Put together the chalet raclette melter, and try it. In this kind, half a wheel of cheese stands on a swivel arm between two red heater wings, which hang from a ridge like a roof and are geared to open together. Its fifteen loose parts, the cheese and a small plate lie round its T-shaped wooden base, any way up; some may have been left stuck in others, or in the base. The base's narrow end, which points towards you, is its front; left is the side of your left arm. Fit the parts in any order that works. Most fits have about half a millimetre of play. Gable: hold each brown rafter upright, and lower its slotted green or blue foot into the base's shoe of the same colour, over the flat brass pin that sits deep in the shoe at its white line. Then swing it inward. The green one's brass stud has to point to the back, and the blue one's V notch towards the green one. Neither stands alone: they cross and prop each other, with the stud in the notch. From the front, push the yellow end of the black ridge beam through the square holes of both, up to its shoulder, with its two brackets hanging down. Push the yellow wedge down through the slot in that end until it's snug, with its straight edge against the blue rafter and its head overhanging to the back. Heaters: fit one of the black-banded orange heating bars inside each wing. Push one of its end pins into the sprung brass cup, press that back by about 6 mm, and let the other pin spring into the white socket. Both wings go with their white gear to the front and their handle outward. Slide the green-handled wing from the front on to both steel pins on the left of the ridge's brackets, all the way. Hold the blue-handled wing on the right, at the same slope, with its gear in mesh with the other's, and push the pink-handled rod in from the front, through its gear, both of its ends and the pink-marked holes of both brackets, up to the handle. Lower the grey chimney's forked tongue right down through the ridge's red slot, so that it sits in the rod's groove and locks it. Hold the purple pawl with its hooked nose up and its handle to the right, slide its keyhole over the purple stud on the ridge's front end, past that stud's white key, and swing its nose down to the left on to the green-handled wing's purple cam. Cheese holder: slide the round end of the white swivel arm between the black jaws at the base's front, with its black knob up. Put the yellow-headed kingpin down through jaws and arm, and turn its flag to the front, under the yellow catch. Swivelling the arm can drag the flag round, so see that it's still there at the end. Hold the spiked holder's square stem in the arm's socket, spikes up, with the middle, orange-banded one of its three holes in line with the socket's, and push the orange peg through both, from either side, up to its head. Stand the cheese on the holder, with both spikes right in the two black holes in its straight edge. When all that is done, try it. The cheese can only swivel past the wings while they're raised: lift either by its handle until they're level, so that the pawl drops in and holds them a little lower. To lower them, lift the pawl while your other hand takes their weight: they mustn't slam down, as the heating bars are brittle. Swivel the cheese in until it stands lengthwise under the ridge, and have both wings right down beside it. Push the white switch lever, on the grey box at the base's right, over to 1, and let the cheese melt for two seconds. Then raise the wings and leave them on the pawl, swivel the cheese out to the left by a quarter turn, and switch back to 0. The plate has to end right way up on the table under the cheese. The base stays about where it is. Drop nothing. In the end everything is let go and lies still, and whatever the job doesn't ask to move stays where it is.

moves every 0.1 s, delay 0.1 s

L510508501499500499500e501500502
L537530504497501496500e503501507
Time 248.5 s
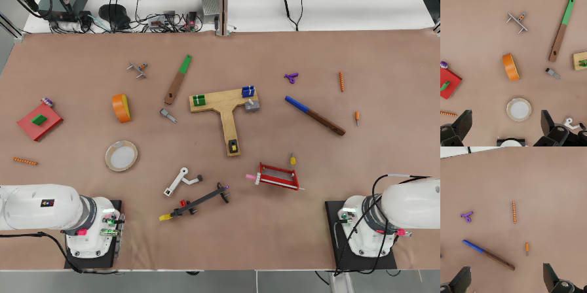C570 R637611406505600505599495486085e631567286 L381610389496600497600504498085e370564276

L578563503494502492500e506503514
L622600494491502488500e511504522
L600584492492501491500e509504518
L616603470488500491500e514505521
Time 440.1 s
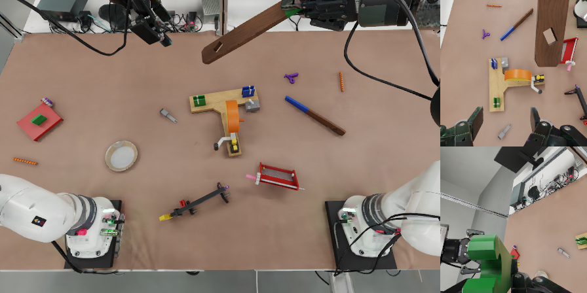C570 R523572343424545546557580516010e661573242 L463596355539591514512510401061e367564253

L470519499498502502500
L468520500498502502500
L463523502498503503500
L468519501499503503500
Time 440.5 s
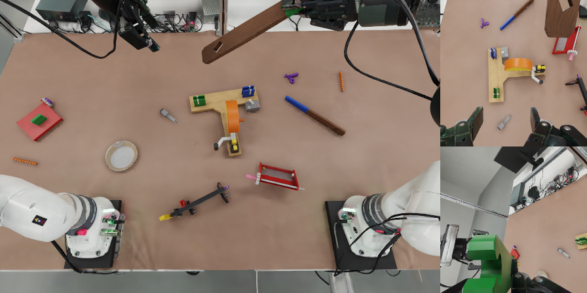C570 R523572343424545546557580516010e661573242 L454603358536592512512508401061e366564252

L467520502499503503500
L466521502499502504500
L462524503499502505500
L469519501499502504500
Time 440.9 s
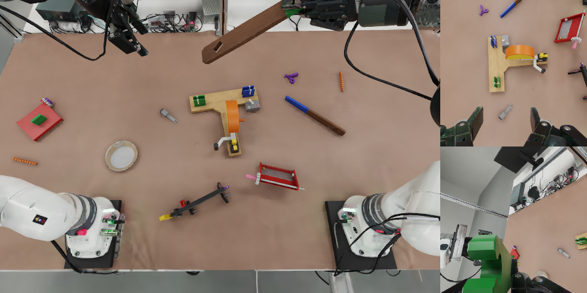C570 R523572343424545546557580516010e661573242 L445610361532594510512507401061e365564251

L468519502499503503500
L467520503499503504500
L463523505499503504500
L470518502499503503500
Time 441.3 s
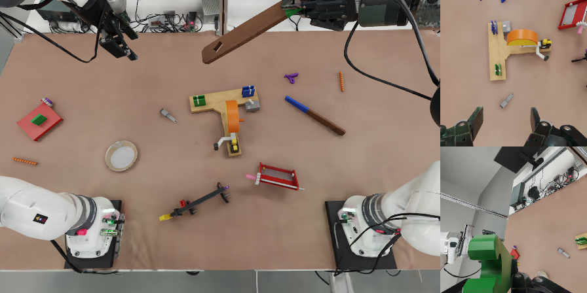C570 R523572343424545546557580516010e661573242 L435617364528596509512505401061e365564251

L470519503499503503500
L468520505500502503500
L466522506500502504500
L472519506500502503500
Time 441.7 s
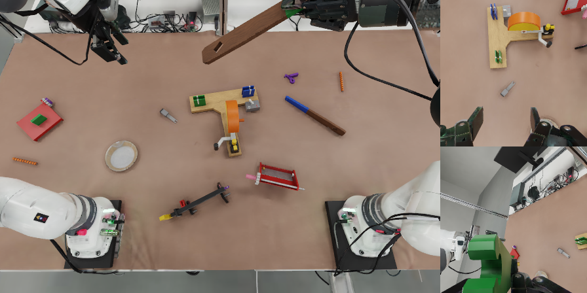C570 R523572343424545546557580516010e661573242 L425623366523597507512504401061e364564251

L476517506500503502500
L480514506501503502500
L483512507501503501500
L486511507
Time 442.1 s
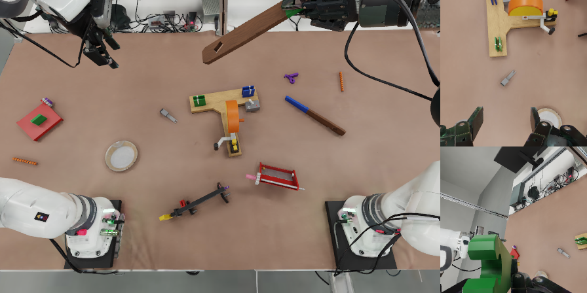C570 R524572343424545546557580516010e661573242 L417629368520598505512503401061e364564251

L488509507501502501500
L491508506
L493507506
L494506506501503500500
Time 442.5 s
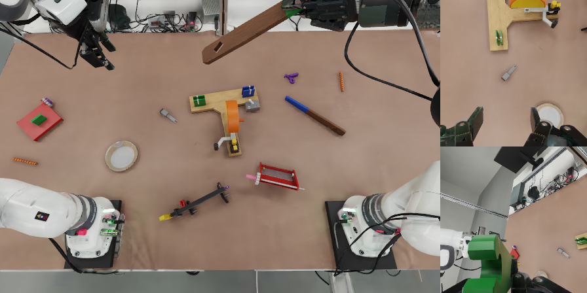C570 R524572343424545546557580516010e661573242 L413632369518598505513503401061e364564251

L493506507501503500500
L493507507501503500500
L495506507
L498504506
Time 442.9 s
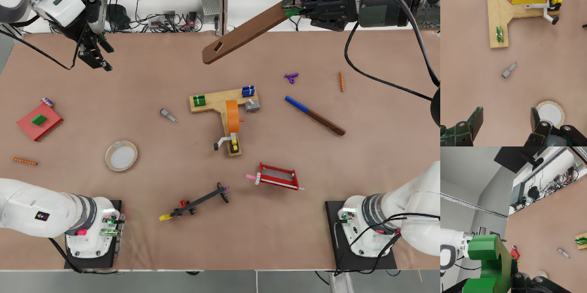C570 R524572343424545546557580516010e661573242 L410633369518598505512503401061e364564251

L500502506
L501501506
L501501506
L502501506
L502501506
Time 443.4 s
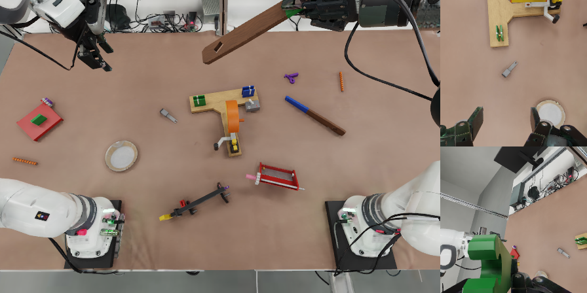C570 R524572343424545546557580516010e661573242 L410634370517598505512503401061e364564251

L502501505
L501502504
L501501504
L502501503
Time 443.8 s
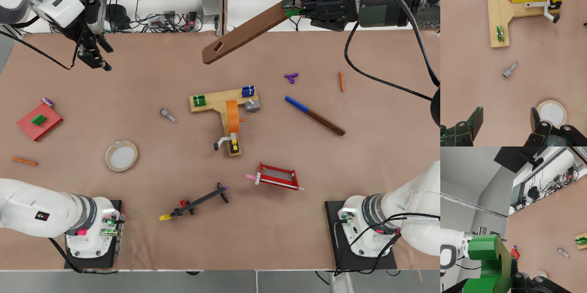C570 R524572343424545546557580516010e661573242 L410634370518598505511504401061e364564252

L502501503
L502501503
L502501502
L502501502
L502500502
L502500502
L502500502
L502500502
L502500502
L502500502
L502500502
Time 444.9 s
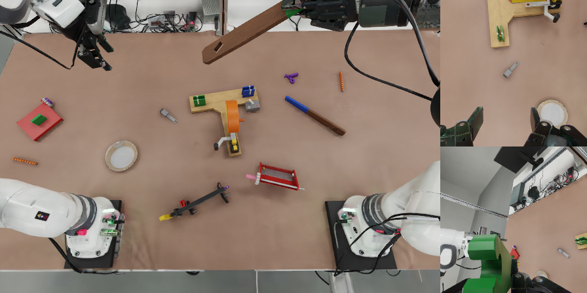C570 R524572343424545546557580516010e661573242 L410634370518598506510504401061e364564252

L502500501
L502500501
L502499500
L502499500
R501504500498501500490e499500499 L502498500
R503517501490503500490e498499499 L503498500
